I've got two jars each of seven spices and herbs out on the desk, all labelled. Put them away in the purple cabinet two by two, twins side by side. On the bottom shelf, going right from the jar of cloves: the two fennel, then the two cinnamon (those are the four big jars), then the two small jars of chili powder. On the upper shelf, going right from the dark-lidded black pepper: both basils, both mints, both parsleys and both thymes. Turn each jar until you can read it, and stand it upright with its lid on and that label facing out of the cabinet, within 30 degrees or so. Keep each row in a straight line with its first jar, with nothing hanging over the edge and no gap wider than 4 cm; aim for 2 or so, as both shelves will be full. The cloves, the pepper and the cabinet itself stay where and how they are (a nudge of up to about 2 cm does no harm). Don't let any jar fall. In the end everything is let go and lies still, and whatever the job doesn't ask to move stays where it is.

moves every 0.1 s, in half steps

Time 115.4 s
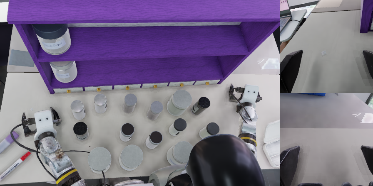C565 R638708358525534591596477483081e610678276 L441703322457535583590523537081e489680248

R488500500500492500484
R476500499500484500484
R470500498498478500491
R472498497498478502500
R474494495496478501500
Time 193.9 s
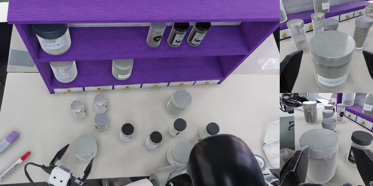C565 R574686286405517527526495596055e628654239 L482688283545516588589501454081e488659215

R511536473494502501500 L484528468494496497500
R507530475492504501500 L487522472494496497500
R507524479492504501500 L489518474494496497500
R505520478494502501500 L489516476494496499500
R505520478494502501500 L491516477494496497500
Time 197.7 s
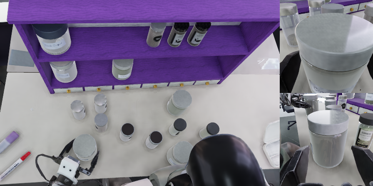C565 R576694281406517529529498596055e625658235 L486697291544518588590498456081e489666220

L504498502
hold
hold
hold
R494502501500498500525 L500500502502502502460
R490504503500500500525 L500498502502500502460
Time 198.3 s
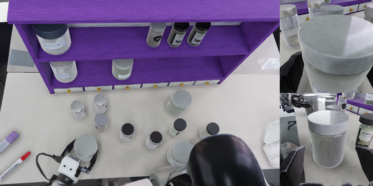C565 R575694281406517529529498596073e625659236 L487697292544518588589499455071e488666220

R483504504500498498514 L500498500500500500460
R481506504 L498498498500500500460
R481506506 L500494500500500500460
R479506505 L498488502
R473508507 L498482502
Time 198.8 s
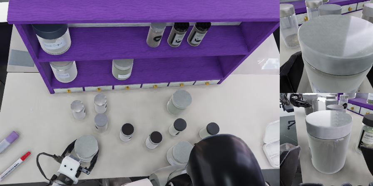C565 R572695282406518528528498596080e624661236 L487697291545520587589498454071e488665219

R465510508 L498476504
R459512509 L497468508
R457512509 L497462510506498501490
R457512509 L497448512506498501490
R457512509 L497438512506498499490
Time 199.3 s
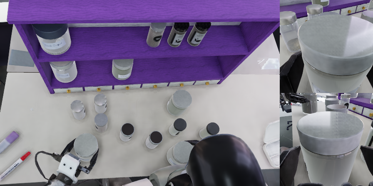C565 R563697284406518529529498596080e622665237 L487691291545521587589498455071e487660217

R471510504 L496420516508498499490
R486504500 L494416517508496499490
R496502498 L494418517508496499490
L494432515508498499490
L496444518508494501490
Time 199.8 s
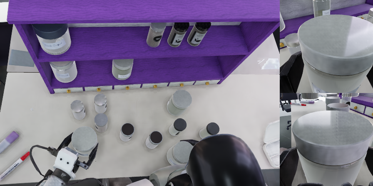C565 R561698285406518528528498596080e621667238 L487678293544521587589498455071e484651215

L498454520508492501490
L500458518506492501490
L498464516506494501490
L496468514506494501490
L496470514506494501490
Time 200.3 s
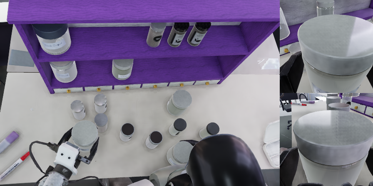C565 R561698285406518528528498596080e621667238 L487673296540520589591498459071e484647215

L497470512506494501490
L497472512506494501490
L497474510506494501490
L497480508506496501490
L495484505506498501490
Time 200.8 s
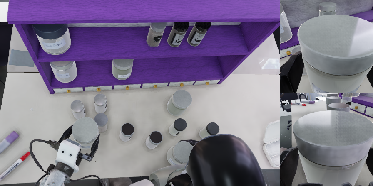C565 R561698285406518528528498596080e621667238 L488670297538520590592498462071e483646215

L493486505
L494486503
L494488503
L494488503506498501490
L494490503
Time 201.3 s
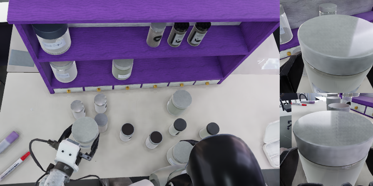C565 R561698285406518528528498596080e621667238 L487670297538520590592499462071e483645215

L496492501
L498496500
hold
hold
hold
hold
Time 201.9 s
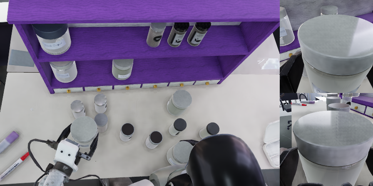C565 R561698285406518528528498596080e621667238 L487669298537518591593499462071e483646215

R500498500500500500460 L506496515500492500490
R500498500500500500460 L510492532500482500490
R500498500500500500460 L524496551498476498490
R500498500500500500460 L532502563498472498490
R502496500500500500460 L546508566498480500490
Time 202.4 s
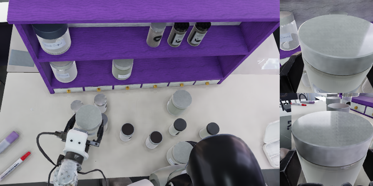C565 R560698285406518528528498596069e621667238 L490667308523516596597499477071e480647219

R502494500 L553512563496488500490
R504492500 L557512560496494501490
R502492502 L538516535492496499490
R504488502 L543518530492502499490
R506484503 L550520535494504499490
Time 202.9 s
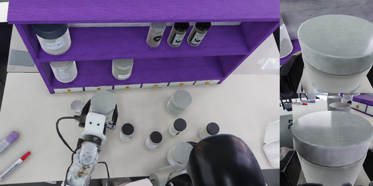C565 R561697284406520527528499596069e621666237 L499667319519516597598499481071e474652232

R510482503 L566516537498510502490
R511480505501504504490 L567530527492510501490
R514480504 L570536523492506503490
R516478504503504504490 L576534524496502503490
R511480505506502503490 L563532514495502505490
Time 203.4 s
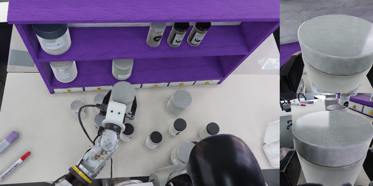C565 R564695284406520529530500595069e623663237 L514670327523516596597496477071e475662247

R518480504506502503490 L561534512495496507490
R526478503504504502490 L564528516497490508490
R532478502504504502490 L576524520499490506490
R548478506504508502490 L563506528499486508490
R564476508506512503490 L546494538499482510490
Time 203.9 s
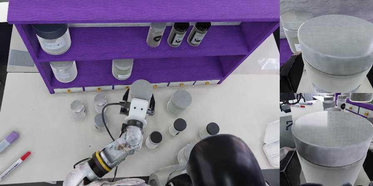C565 R570692283407520531532501595069e625659235 L528673333515518597599495486071e484675260

R577480514506518503490 L537490555499484510490
R578484520506522503490 L530498568499488508490
R556490519506518501490 L514502552499490508490
R548494518506516501490 L511510554501492508490
R544496518506516499490 L515516560503494506490
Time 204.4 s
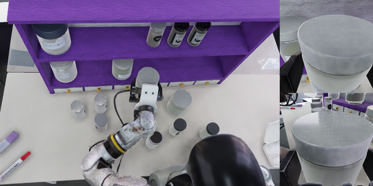C565 R582691285411518542543500590069e625655234 L533675345505522597600497496071e494677273

R552498521504520499490 L519518575505494507490
R538498515504514499490 L515508554507496505490
R542502519504516500490 L507502557507490507490
R548504522504518500490 L508498565507486505490
R549504524502520498490 L508496567507486505490
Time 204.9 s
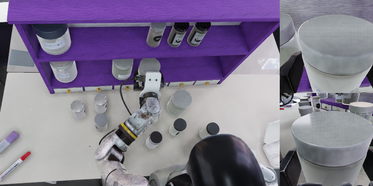C565 R590692288416518551552500585069e625656234 L535681358497523597600497504071e503677280

R552506523502518498490 L504492549507490507490
R550508518504512499490 L502488532509494507490
R548510518504512499490 L505486523507496507490
R543510513504510499490 L506486517507498507490
R535510508502508498490 L508488513505500507490
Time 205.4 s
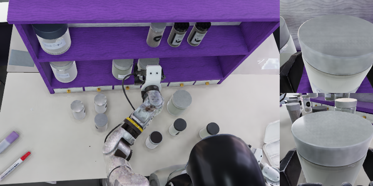C565 R598695291420517557558500582069e625659235 L534682364490521597599497510071e508675283

R531508508502506496490 L511488511505500507490
R526506505502504496490 L511488511505500507490
R522508505 L511494511503500506490
R522508505502506498490 L511498511503500506490
R520510504 L511502511503502508490
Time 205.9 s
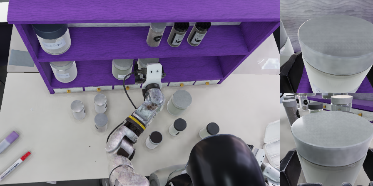C565 R601697291420517558559500581069e624661236 L534682367487519597599496514071e510675284

R516506504 L511504509501502508490
R514502504 L511504505501504508490
R512500503 L510504501499504508490
R510498503 L512504500499506508490
R510498503 L512504500497504508490
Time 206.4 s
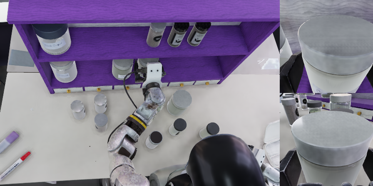C565 R602698291420518558559500581069e624662237 L534682368487518598599496514071e511674285

R510498503 L512504498497504508490
R510498503 L510504499497504508490
R506498503 L508502499
R504498502 L506500499
L506500499
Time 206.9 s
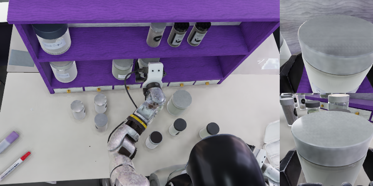C565 R603697292421518559560499580069e624662237 L534682368487518598599500513071e511674285

L504500499
hold
hold
hold
hold
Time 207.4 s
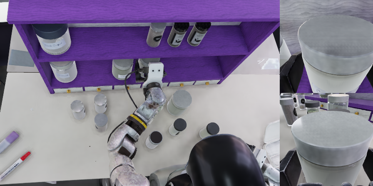C565 R603697292421518559560499580069e624662237 L534682368487518598599500513071e511674285

R500500500500500500514 L502500498500500498514
R500500500500500500513 L502500498500500498512
R500498500500500500511 L502500498500500498510
L496484503506498499500
R500498496 L496484500506498499500
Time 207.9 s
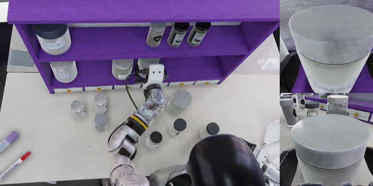C565 R603697292422517560560498580080e624662237 L536684367489521597599501511081e511675285

R503496494 L499486496
R505492495 L499490492
R506490497 L500494488
R506488497 L500496486
R507488495 L500498484
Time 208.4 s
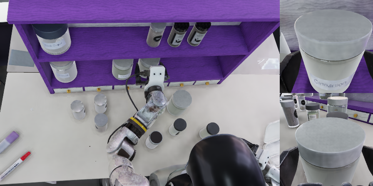C565 R604695291422518559560499580080e624660236 L536682365489519598599499511081e511676283

R507488495 L501500480502502500500
R506488497 L503500476
R506488497 L504498470502504500500
R507486495 L504496466502504502500
R507486495 L507496446500512502500
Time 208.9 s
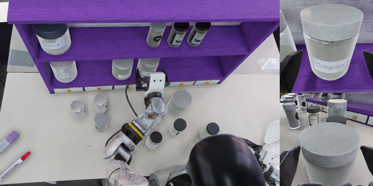C565 R606692290422518559560499580080e625657235 L537683358492519598600499508081e507678279

R507486495 L513496429500520502500
R504492497 L513496441500518500500
R504492497e507486505 L517496446498528500500
R504490497e509484507 L517500446494536499500
R505488493 L519506448490544501500
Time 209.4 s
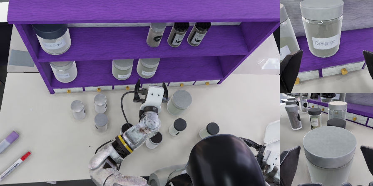C565 R607690289421518559559499580080e626654235 L539683345511521597599501488081e498679272

R507486495 L525506461488546499500
R507486495 L518510472488544500500
R508484497 L513510479488542502500
R507484495 L512510483488542502500
R509484495 L512508485488542502500
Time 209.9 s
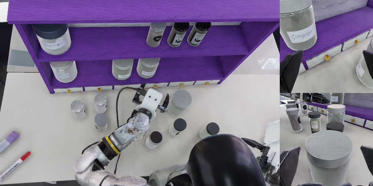C565 R609687288421518559560499580080e627651235 L544685339544529585589500454081e489674270

R509482495 L512506487490542503500
R511480495 L509510491491542507500
R511478493 L511510489491542507500
R511478493502500500500 L514514488489540509500
R509478495 L512516487489538511500
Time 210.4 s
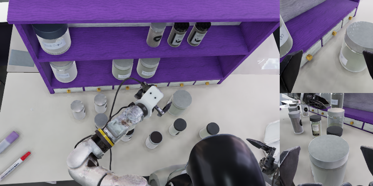C565 R611683286421517559560499580080e627647234 L549686335569537563567499426081e485668274

R509480495 L507518489486538514500
R506482497502500502500 L501518492488538517500
R504484499 L499518496488536519500
R498486504e505484507 L496516500490536519500
R493486505500500502500e505482507 L496512500492538517500
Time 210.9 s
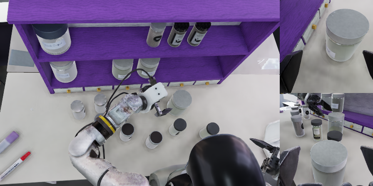C565 R611679286420516558559498581080e628645234 L552689331580550534540499408081e486662281

R489486509 L496510500494536513500
R489488509 L498506502497532510500
R489490507 L497502506499524508500
R489490505 L497500508499520506500
R489490505498500498500 L497498508499518506500
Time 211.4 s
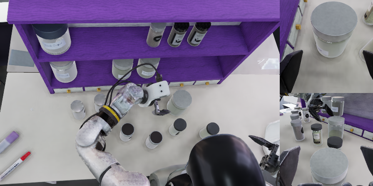C565 R609676288421515559559499580080e628641235 L554690329582556512516498401081e490659286

R489490505499500496500 L499496508500518504500
R489492505 L497496508501516504500
R494496503 L495494509502508502500
L493494511
L495492511
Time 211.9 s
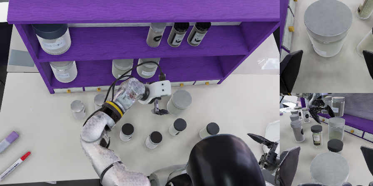C565 R607675289421516559559499581080e629639235 L554691329581559503505499400081e493658289

L495492511
L497490512
L495490511
L497492512
L497492508
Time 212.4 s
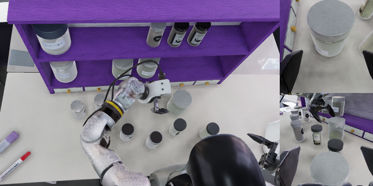C565 R607675289421517559559498581080e629639235 L554691330581559504506499400081e493658289

L497494506
hold
hold
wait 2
R498500498500514500500 L510504499
R496502498502526502500 L518510500
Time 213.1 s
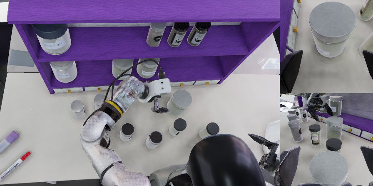C565 R607675288424517563564498577080e628639233 L554690330581558505506499400081e493658289

R492504497503532504500 L526514501
R488506499505534505500 L524518503
R487518492501538504500 L524518501
R481528490500540502500 L524518501
R476528483500540504500 L526518501
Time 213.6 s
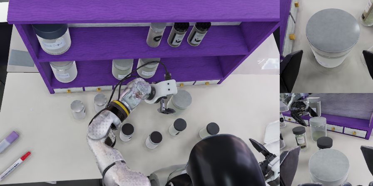C565 R606678288448513584585498553080e621641224 L560692330582557504506499400081e497659291

R470522480501540504500 L524520501
R472514482501542504500 L524520501
R473508487500540502500 L524520501
R477510489496540501500 L526520501
R479516487494540501500 L528518502
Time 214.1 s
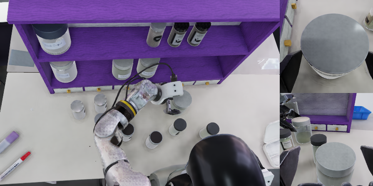C565 R603681285480512597598498520080e607644213 L566695331582558505507499400081e502661292

R482526484492540503500 L524516499
R482534480492538503500 L516514500
R484540480494536503500 L510512499
R484538482494532503500 L510510497
R484536486494526503500 L508510497
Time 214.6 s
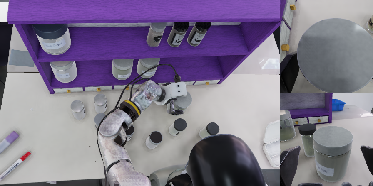C565 R602687281511516598599498489080e591648209 L569696331582558505507499400081e505662293

R485522492498514504500 L506508497
R487518494498510504500 L504508497
R489516495500510504500 L504506497
R489514495501512504500 L504506497
R489514495501512504500 L502506496
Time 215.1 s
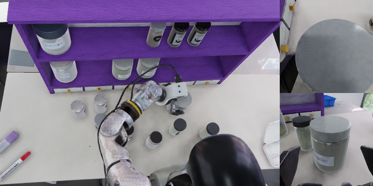C565 R602692279522517596598498478080e584651209 L570697331581558505507499400081e506662293

R489514495501512504500 L502504496
R489514495501512504500
R488510499501508504500
R488504500
R488500502
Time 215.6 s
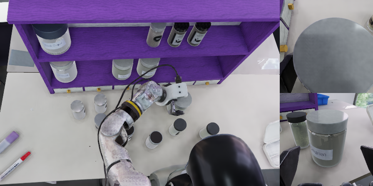C565 R602694278529517594596498471080e581653210 L570697331581559505506499400081e506662293

R489498505
R489498505
R489498505
R492498503
R496498501
hold
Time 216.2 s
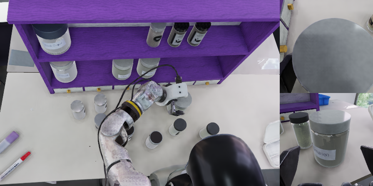C565 R601694278529517594596500471080e580653210 L570697331581559505506499400081e506662293

hold
hold
hold
L513482492500504496484
L526462483499508494484
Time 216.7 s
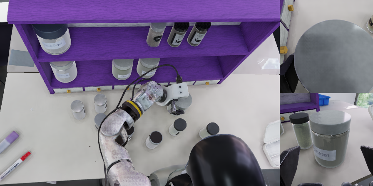C565 R601694278529517594596500471080e580653210 L571697330581559504506499400073e506661293

L536448470499514490491
L539436465500518486500
L542438453501526488500
L539444446501530492500
L536454438500530502506
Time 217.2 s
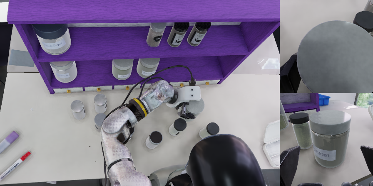C565 R601694278529517594596500471080e580653210 L578687321583556491489500401070e507659295

L532462436501528508500
L523474448501520510500
L521492460500514504500
L522502469498510498500
L521504474499506496500
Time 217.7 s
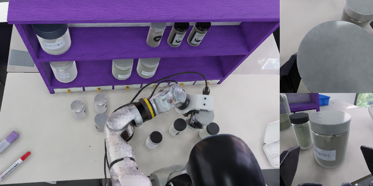C565 R601694278529517594596500471080e580653210 L583684311577560480476498403070e510656296

L519504478500506496500
L516502486
L514502488
L514502486499504496500
L512502485499504496500
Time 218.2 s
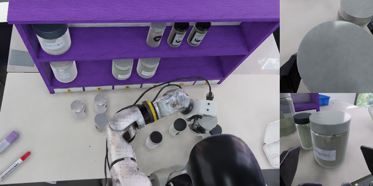C565 R601694278529517594596500471080e580653210 L586686308577560478473498404070e511658296

L514502488500504496500
L511498491
L509496495
L504494497
L504496499
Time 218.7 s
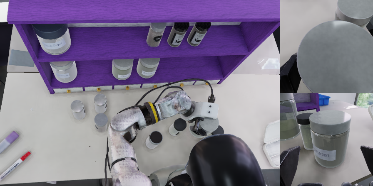C565 R601694278529517594596500471080e580653210 L587686307577560477472499404070e512658296

L504494499
L504494499
L502494500
L502494500
L502494500
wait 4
R501502506 L489498495500488502500
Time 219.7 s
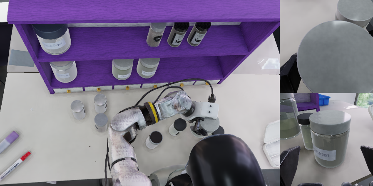C565 R601694278529517594596500471080e580653210 L587686306578559478473500404070e511659295

R502504512 L475496491501476506500
R504504517 L464492483499466510500
R506504517 L460490481499464510500
R508504517 L450486478499462510500
R508504519 L442484477501460510500
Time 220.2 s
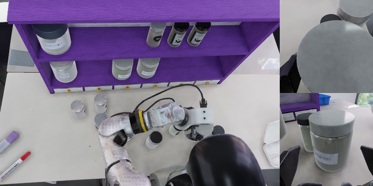C565 R601695282528517594596501471080e581655211 L580683303578563498498498400070e504662292

R511506528 L433478473501462508500
R514508534 L425476472500464504500
R514508536 L418474478500474498500
R514508532 L417474484503482494500e428498461
R513506528 L427476489505488493500e412478461
